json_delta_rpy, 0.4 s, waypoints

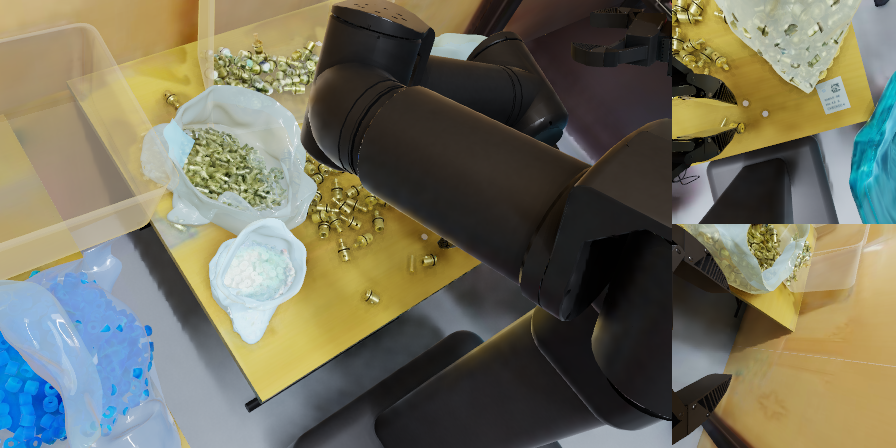R 376 -450 192, 77 29 -56, 36 -93 1, 94. L 213 -62 71, -3 -11 -99, -96 27 0, 29. Camera 51 522 884, 26 -46 -85, -56 -79 25

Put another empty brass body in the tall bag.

{"left": {"position": {"x": -21.7, "y": 8.2, "z": -23.6}, "rotation": {"roll": 1.7, "pitch": -0.4, "yaw": -5.4}, "grip": 0.31}}
